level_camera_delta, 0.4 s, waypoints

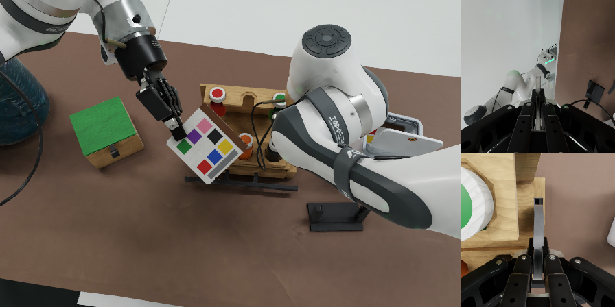R 175 652 370, 9 99 12, 99 -8 -9, 10. L -82 449 250, 45 47 -76, 15 80 58, 7. Camera 777, 1 91 42, 100 -1 0

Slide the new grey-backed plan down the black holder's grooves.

R509522504500500512490 L500500500500500500493
